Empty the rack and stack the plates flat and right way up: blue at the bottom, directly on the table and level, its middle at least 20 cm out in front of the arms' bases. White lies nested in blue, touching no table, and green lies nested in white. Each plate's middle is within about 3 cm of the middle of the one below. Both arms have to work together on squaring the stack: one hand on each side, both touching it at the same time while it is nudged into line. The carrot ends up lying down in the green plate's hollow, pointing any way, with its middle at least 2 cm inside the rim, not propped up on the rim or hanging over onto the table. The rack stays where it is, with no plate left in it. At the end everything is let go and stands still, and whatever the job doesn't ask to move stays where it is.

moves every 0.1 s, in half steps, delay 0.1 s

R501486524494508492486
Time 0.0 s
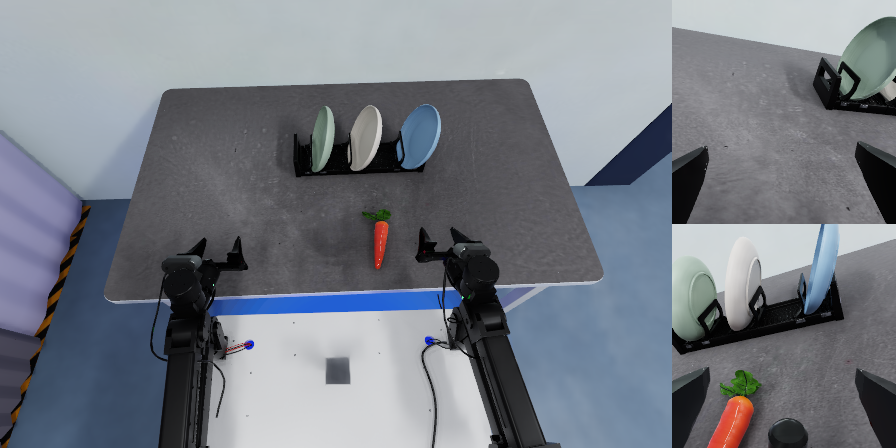C561 R562695356472519594591536519092 L429696349512521597597478492091

R501472550489514483486
R509450585489526475482
R510444607490534469488
R512454615486538465488
R514464615482538463493
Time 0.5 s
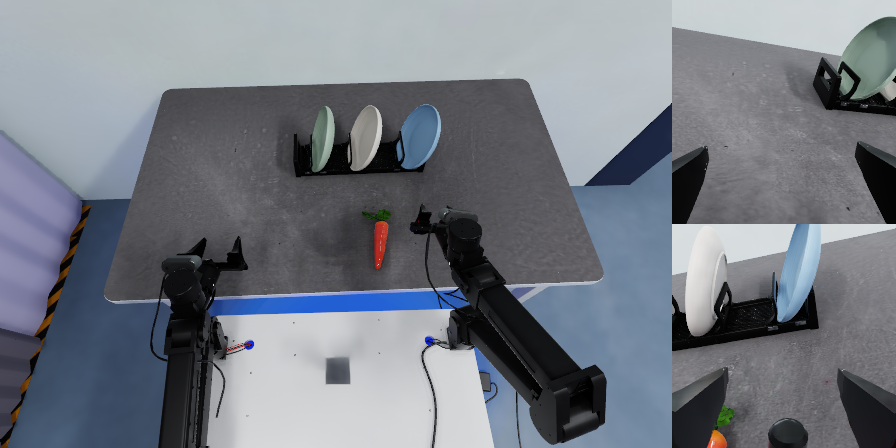C561 R561689373491536593598521501067 L429696349512521597597478492091

R514472613480538463493
R512480609478538463500
R514482605476536461494
R514484603474536461495
R515486597474536463494
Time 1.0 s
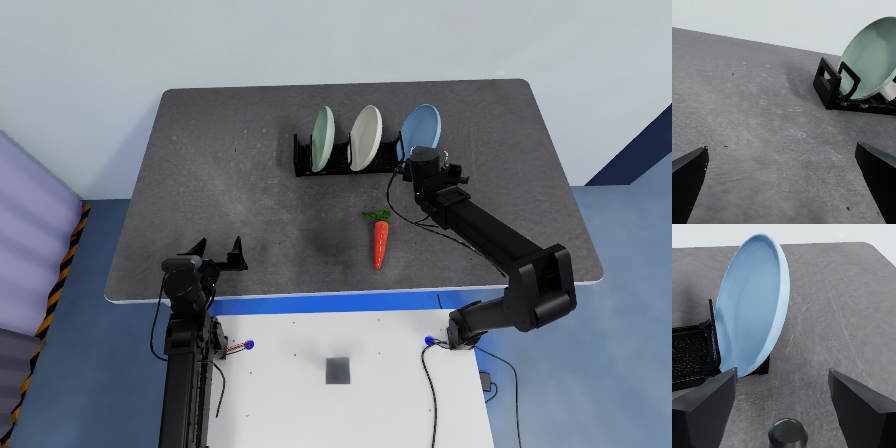C561 R562682401529548583596489473057 L429696349512521597597478492091

R513490589476534465500
R513496563481526473500
R512498539485520481500
R511500517493512490500
R510504505496508496500
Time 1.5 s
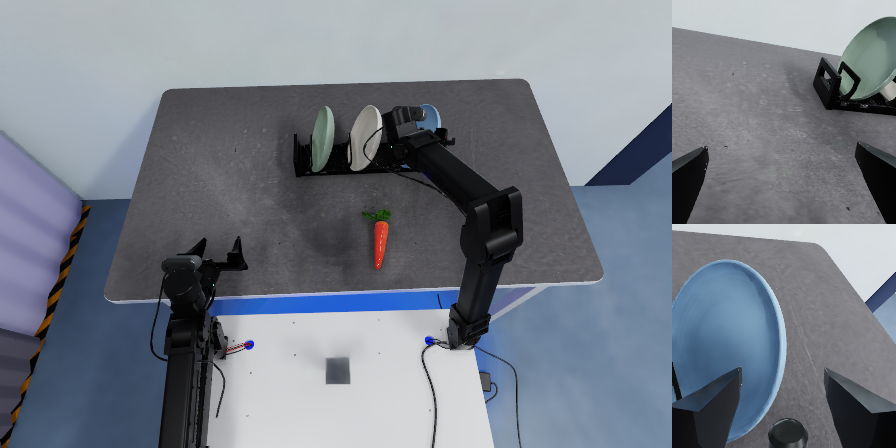C561 R563679419553550568584465460052 L429696349512521597597478492091

R508506500
R508506500
R508504502
R506504502
R504504500
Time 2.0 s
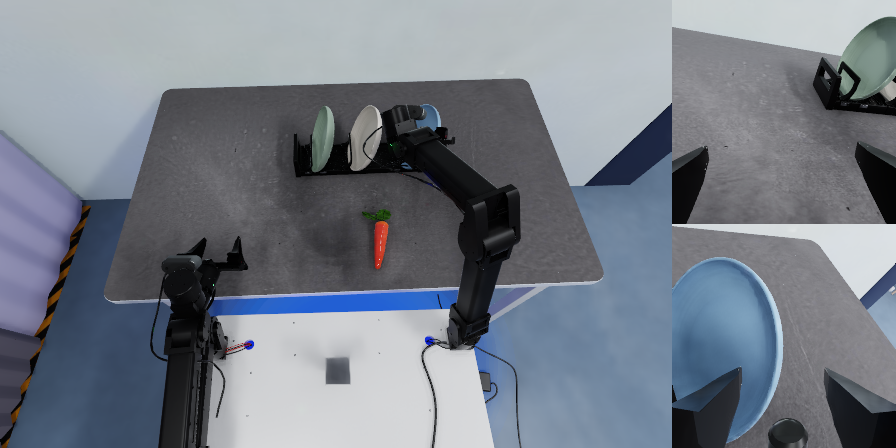C561 R563680419555551566583463459052 L429696349512521597597478492091

R502500500
hold
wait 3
R511514513500500500494
R523526527502500500494
R530540538500500500492
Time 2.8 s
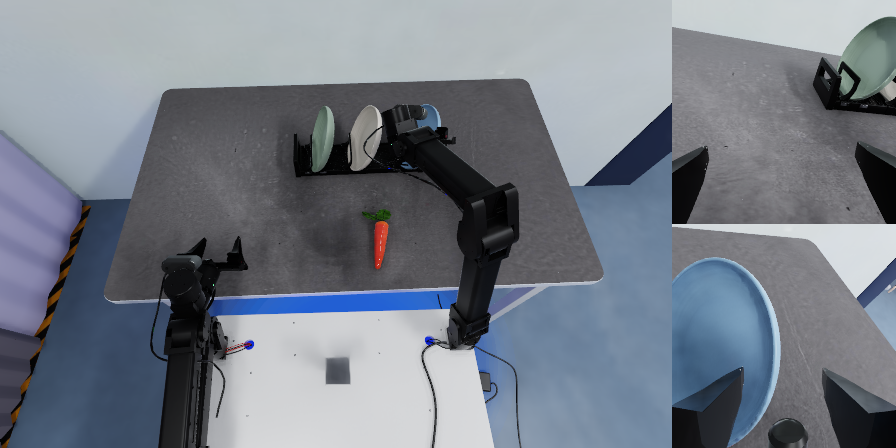C561 R566681421557549565582463456047 L429696349512521597597478492091

R528546542498498502495
R520538533498498502495
R515528527
R503512516502496502460
R497506510502496502460
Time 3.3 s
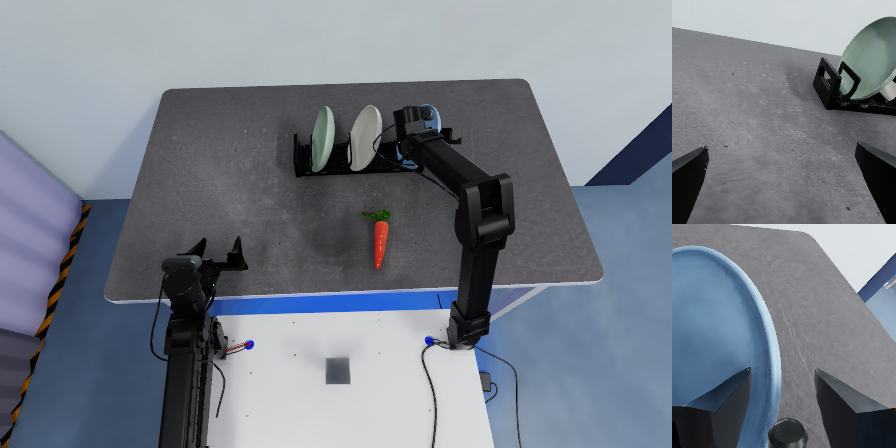C561 R572689428558550564581463455033 L429696349512521597597478492091

R494502504500496502474
R498502500498498500494
R498504500498498500495
R498504500498498500495
hold
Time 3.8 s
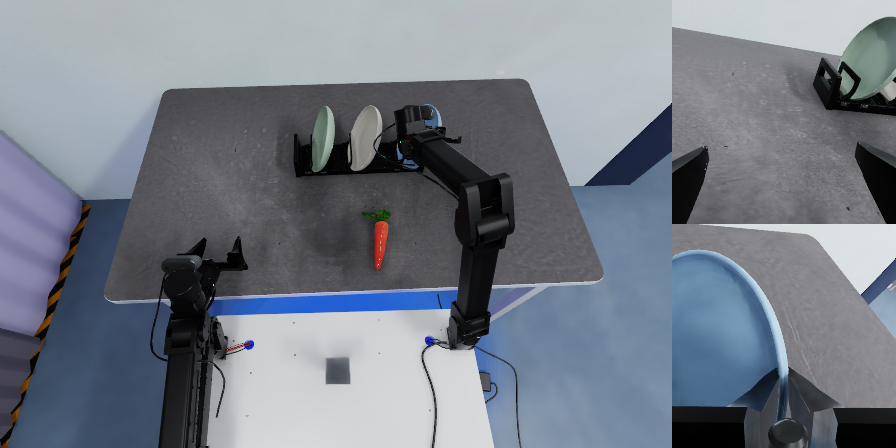C561 R572689428557550565582464456006 L429696349512521597597478492091

hold
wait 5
R506470496
R514438493
R527400483
R533372478506502500495
